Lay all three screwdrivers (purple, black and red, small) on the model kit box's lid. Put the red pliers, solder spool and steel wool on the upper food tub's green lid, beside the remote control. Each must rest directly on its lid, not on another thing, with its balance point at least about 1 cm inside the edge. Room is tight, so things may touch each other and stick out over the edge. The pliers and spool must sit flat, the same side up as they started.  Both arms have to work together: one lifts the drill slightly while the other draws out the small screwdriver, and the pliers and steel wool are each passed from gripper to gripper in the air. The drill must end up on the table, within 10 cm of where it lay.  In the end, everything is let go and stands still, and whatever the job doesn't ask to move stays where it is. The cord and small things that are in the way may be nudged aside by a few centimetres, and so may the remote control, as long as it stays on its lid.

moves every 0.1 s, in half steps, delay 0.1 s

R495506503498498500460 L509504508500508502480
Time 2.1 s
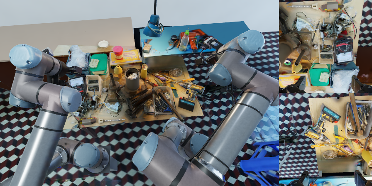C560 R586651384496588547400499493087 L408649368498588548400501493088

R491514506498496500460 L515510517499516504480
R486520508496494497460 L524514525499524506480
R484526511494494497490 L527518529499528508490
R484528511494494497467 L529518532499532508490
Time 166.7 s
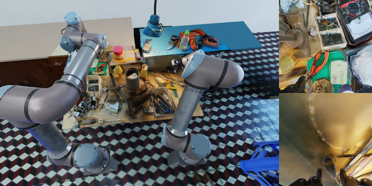C560 R554744451436575517475500403038 L414686434502599513402500518087

R487514504
R487514504
R487512502
R487512502
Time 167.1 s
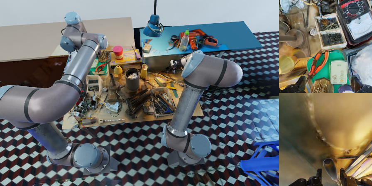C560 R553746451436575517475500403038 L414686434502599513402500518087

R489510502
R490510500
R492510501
R492508501
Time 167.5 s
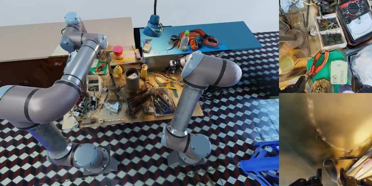C560 R552747452436575517475501403038 L414686434502599513402500518087

R492508501
R492508501
R492508501
R492508501
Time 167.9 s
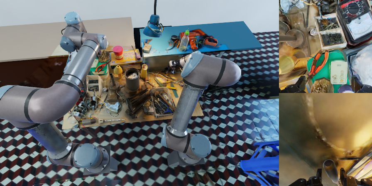C560 R551748452436575517475501403038 L414686434502599513402500518087

R492506501
R492506501
R492506501
R492506501
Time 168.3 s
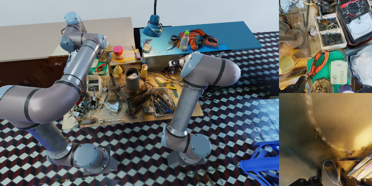C560 R550749452436575517475500403038 L414686434502599513402500518087

R494506499
R496504499
R496504499
R496502499
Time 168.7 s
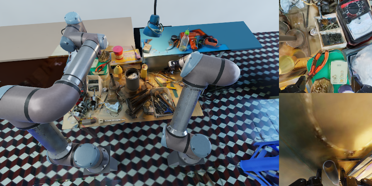C560 R550749452436575517475501403038 L414686434502599513402500518087

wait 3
R498502498500500502462
R498502498500500502462
R500502498500500502462
hold
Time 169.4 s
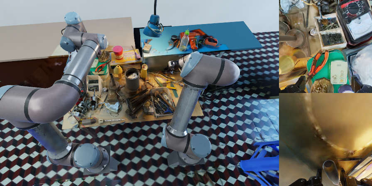C560 R549749452435574517475500403030 L414686434502599513402500518087

R502502498500500500476
R502500498500500500478
R500500498498500500478
R500500498498500500478
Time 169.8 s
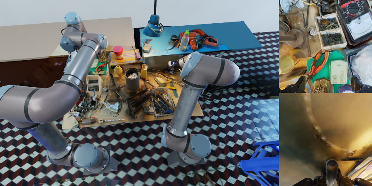C560 R549749452435574517475500403022 L414686434502599513402500518087

hold
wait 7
R507474495500502500490
R514448490
R501414460502516498490
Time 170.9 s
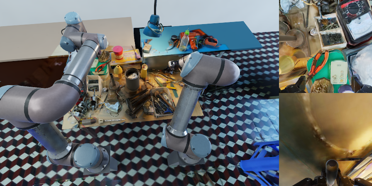C560 R549749452435574517474500403021 L414686434502599513402500518087

R488388431503528496490
R468370405503540494490
R455362388503546494490
R461394410503538496490
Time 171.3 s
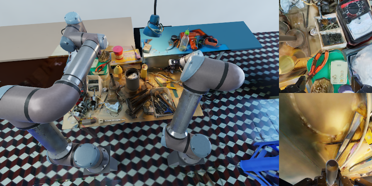C560 R548737445438575524465501406021 L414686434502599513402500518087

R447396407503540496490
R435396407503542494490
R414390402503546494490
R398384397503550494490
